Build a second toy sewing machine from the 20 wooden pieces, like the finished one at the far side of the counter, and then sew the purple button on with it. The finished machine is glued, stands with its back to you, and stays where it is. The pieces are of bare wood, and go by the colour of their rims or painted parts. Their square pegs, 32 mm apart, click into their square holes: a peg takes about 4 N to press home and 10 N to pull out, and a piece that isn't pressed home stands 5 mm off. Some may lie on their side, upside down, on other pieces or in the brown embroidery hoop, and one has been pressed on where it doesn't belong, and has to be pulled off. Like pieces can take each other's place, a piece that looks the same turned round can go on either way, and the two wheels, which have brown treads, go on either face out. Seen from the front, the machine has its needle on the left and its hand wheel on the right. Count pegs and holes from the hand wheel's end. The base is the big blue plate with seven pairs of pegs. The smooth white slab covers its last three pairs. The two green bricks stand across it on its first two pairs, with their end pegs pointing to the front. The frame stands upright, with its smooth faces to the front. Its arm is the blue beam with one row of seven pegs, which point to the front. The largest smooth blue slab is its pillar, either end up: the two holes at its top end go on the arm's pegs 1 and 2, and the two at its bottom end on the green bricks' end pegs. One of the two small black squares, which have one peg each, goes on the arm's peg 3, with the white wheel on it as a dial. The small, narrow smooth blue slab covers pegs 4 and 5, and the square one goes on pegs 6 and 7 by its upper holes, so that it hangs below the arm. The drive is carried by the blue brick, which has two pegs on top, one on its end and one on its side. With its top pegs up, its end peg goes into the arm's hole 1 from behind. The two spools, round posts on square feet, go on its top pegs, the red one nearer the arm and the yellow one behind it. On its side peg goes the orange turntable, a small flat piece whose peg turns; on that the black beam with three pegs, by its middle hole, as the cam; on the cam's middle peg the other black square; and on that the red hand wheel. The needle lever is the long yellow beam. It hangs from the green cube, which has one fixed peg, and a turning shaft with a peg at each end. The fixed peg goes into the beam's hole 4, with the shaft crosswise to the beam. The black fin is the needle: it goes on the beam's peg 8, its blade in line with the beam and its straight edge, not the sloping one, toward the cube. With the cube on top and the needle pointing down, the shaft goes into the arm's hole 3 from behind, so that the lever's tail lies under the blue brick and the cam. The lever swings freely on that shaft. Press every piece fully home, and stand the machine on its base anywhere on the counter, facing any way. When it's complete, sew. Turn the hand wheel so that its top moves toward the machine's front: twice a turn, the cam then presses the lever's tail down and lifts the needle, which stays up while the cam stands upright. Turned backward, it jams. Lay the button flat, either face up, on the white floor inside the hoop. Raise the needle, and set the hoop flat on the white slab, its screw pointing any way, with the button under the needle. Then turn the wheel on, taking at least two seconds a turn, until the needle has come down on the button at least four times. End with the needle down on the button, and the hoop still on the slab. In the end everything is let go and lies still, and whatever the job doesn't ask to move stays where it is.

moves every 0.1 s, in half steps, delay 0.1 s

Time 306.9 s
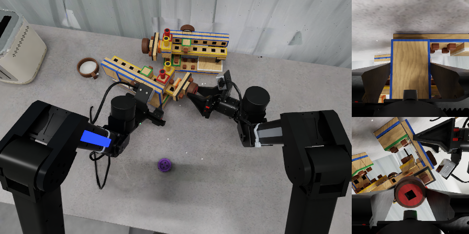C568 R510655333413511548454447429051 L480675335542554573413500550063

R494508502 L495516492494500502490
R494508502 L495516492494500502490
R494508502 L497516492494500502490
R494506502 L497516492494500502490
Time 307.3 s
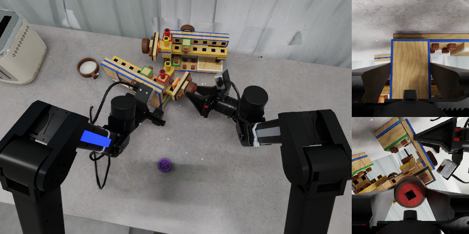C568 R509655334413511548454447429051 L480675335542554573413500550063

R496506502 L497516492494500502490
R496506502 L497516492494500502490
R498506502 L495516492494500502490
R498508500 L495516492492500503490
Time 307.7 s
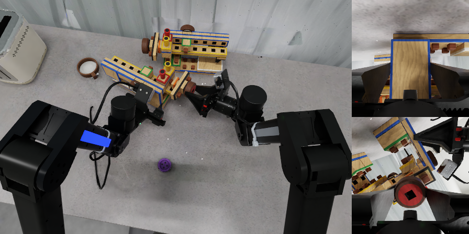C568 R508655334413511548454447429051 L480675335542554573413500550063

R498508500 L497516492494500502490
R498506500 L497518490492500503490
R498504500 L497518490492500503490
L495518490492500503490
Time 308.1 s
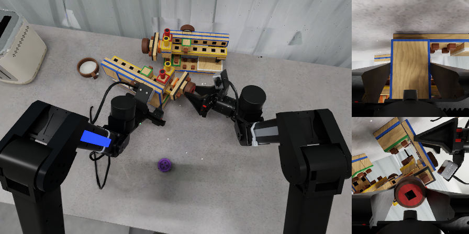C568 R508656334413511548454447429051 L480675335542554573413500550063

L495518490492500503490
L497518490492500503490
L497518488492500503490
L497518488492500503490
L495518490492500503490
L495516492494500502490
R502500502 L497516490494500502490
R504502504 L497516490494500502490
R502502502 L497516492494500502490
L497514492494500502490
L497514492494500502490
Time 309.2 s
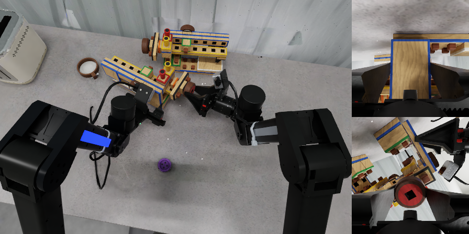C568 R508657334413512548454446429051 L480675335542554573413500550063

R500500500 L495516492494500502490
L495516492494500502490
R500500502 L497514492494500502490
L497514492494500502490
L497516492494500502490
R498500500 L497516492494500502490
L497516492494500502490
R498500502 L495516492494500502490
L495516492494500502490
L497516492494500502490
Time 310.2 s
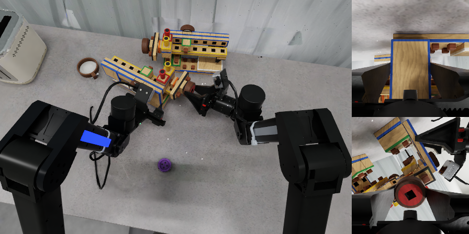C568 R508656335413512548454446429051 L480675335542554573413500550063

R496500500 L497514492494500502490
R496502500502500504490 L497516492494500502490
R496504502504500506490 L497516492494500502490
R496504502509500511490 L495516492494500502490
R494506502509500513490 L495516492494500502490
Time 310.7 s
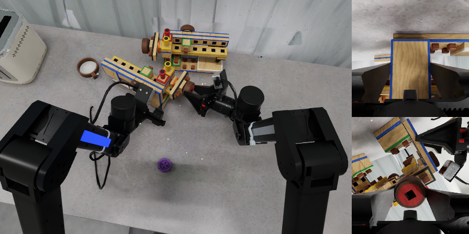C568 R507657335413508548455447428051 L480675335542554573413500550063

R496502500507500510490 L497516492494500502490
L497516492494500502490
L497516492494500502490
L497516492494500502490
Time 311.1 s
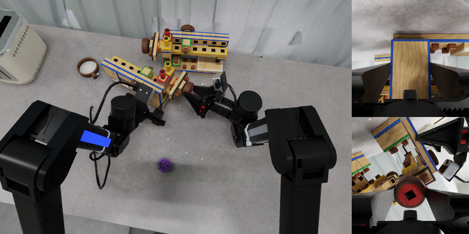C568 R507658335413503548458447427051 L480675335542554573413500550063

L495516490494500502490
L495516490492500503490
L497516492494500502490
L497516492494500502490
R488496501502498502490 L524516474494516502490
R476494500 L551518459494530502490
R468492498504494502490 L574518441494544500490
R460490495504492502490 L597518423494558500490
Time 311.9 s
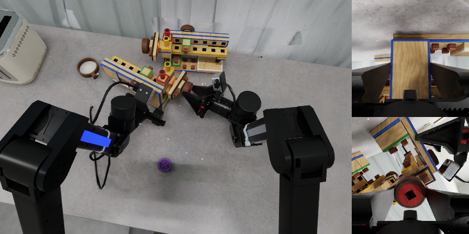C568 R506658336413502549458447427051 L480675335542554573413500550063

R469492492504492502490 L595516426494556498490
R472492494502494502490 L593516428492554497490
R471492492502494500490 L593516428492554497490
R471492492502494500490 L593516428490554495490
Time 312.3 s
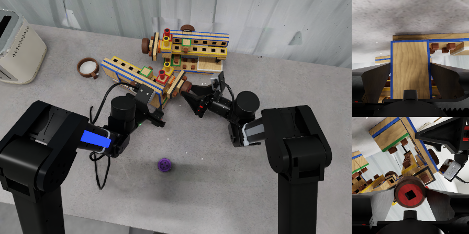C568 R505658336413501548458447426051 L480675335542554573414497551063

R471492492502494500490 L593516428490552495490
R471492492502494500490 L595516428490552495490
R469492492502494500490 L593516428490552495490
R469492492502494500490 L593516428490552495490
R471492492502494500490 L593516428489552493490
R469492492502492500490 L593516428489552493490
R490496499500498500490 L542504469498524496490
R510502503500502500490 L489492513504494500490
R508502503521502487490 L493492511
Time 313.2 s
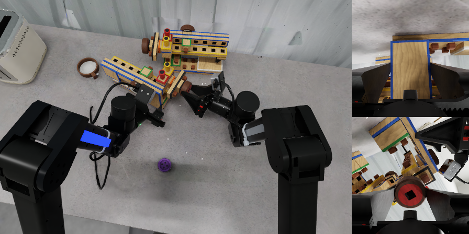C568 R505658336412501548459447426051 L480675335542554573414496551063

R504500504544502475490 L498494506
R502500502573502457490
R502500504593502446490 L498496502
R502500504602502439490
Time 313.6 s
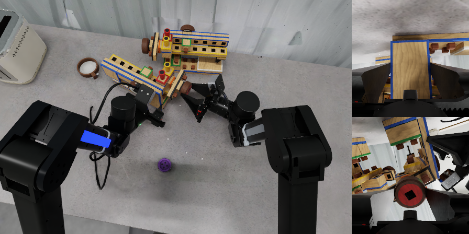C568 R505658336413501549452488413051 L480675335542554573414496551063

R502500504604502439490
R502500504604502439490
R502498504606502437490
R502498504591502446490
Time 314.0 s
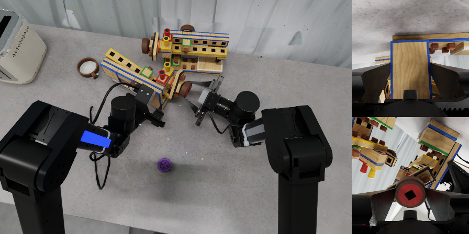C568 R506658336413501549458551425051 L480675334541554573414496551063

R502498502575502455490
R502500502542502473490
R502500502517502489490
hold
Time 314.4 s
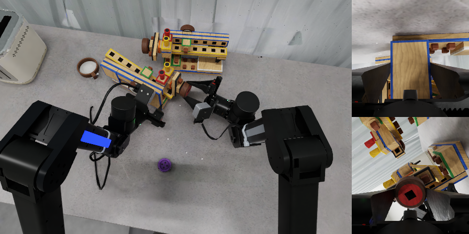C568 R506657336413501549474585453051 L480675334541554573414496551063

hold
hold
hold
hold
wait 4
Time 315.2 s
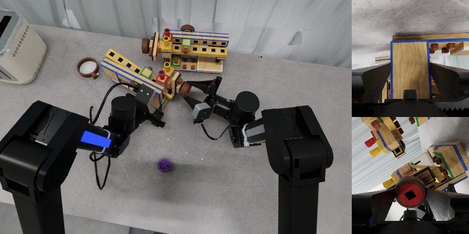C568 R506657336413501550475585454051 L480675334541554573414496551063

R502500502500500500521 L504498500500502500514
R500500500500500500521 L506498500500502500507
R496500496460498525518 L497488486502502498506
R491500493419496549500 L501464480508506493500
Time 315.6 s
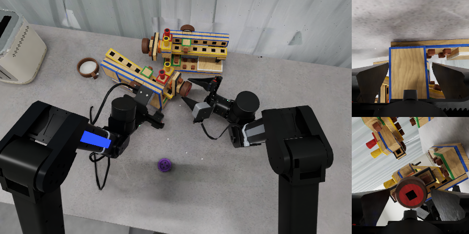C568 R506657337414501551473583451069 L478677333538558572413496549071

R494500494390496565500 L510448445502512496500
R494502494380496570500 L527440416496518498500
R495504492378496570500 L548464383482528503500
R495506492378496570500 L563490366474534508500
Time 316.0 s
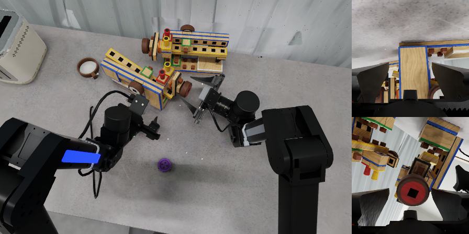C568 R506657337414501551451525416071 L476672320537563568414495551071

R495506492376496570500 L559508356469538512495
R495506492377496572500 L552514354469538516495
R495504492379496572500 L539520367471536516500
R495504492378496570500 L532524380473534514500
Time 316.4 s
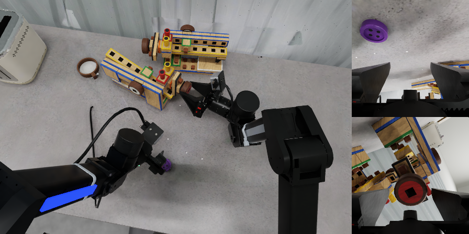C568 R505657337414501551458442430071 L482676292538581545426497568067

R496502494380496570500 L529522428484524505500
R496502494380496570500 L534518470494516498500
R496500494380496570500 L534504500501508492500
R498502494380496570500 L533490508503506488500
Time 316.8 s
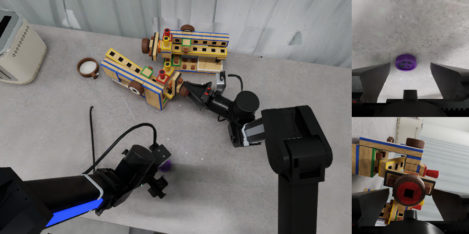C568 R505657336414501550495400493071 L482682278533589531434498575066

R498502494380496570500 L533482510503506484500
R496502494380496570500 L533482508503506486500
R496502494423496545500 L531482508503506486500
R496504494465496520500 L531484508503506486500
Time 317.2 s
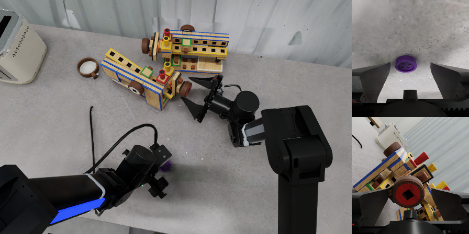C568 R505656336413501550533425558071 L483682279533589532434497575066

R495504492492496505500 L526486504501506488500
R495504492 L516492501501504492500
R496504494 L508496499
R496504494 L504498500
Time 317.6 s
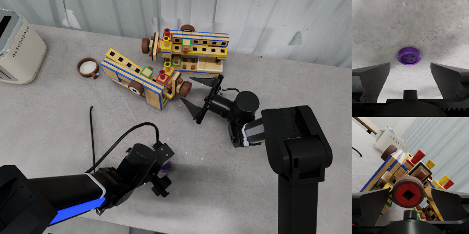C568 R505656336413501550537433565071 L486681279538587532436500577066

R496504494
R498502496
hold
hold
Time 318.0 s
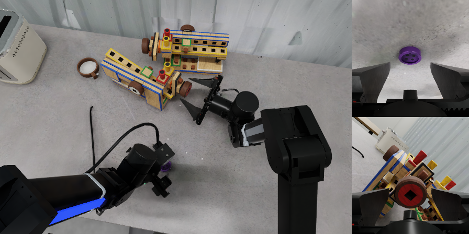C568 R505657336413501549536433565071 L486681279539587532436500577066

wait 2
L506510504
L511522507
L515532511
L515534513
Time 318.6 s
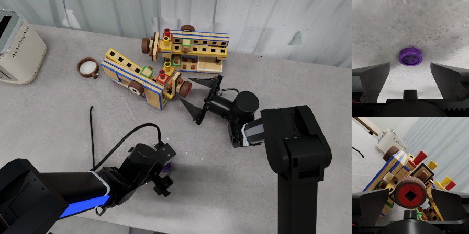C568 R505657336413501549536433565071 L488683280539587531437500577066

L513526511
L509520507
L502510504500498500460
L498506500500498502460
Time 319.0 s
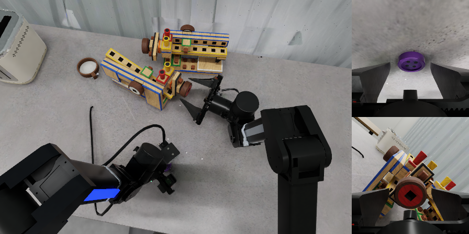C568 R505657336413501549535433565071 L490688282539586531437500578060

L496504500498498502460
L496504500498498502460
L496504498498498502460
L494504498498498502460
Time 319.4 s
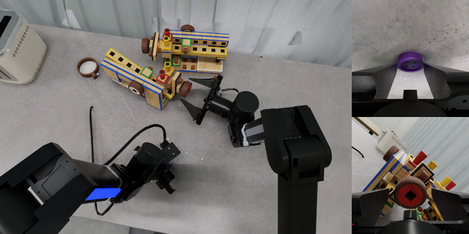C568 R505657336413501549535433565071 L491688282540586532437500578043

L494504498
L496504500
L496502500
L496502498
L496502498
hold
L498502498
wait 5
L500482500
L502462502
L499432516496498504490
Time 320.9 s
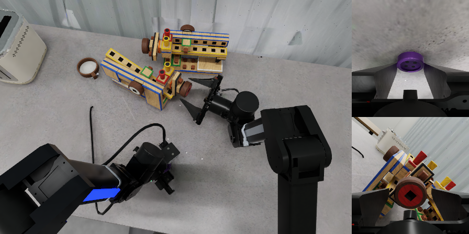C568 R505657336413501549535433565071 L489687281538588530437501577043

L498414530493496509490
L487394547489490513490
L475386554487488513490
L470380568493484509490
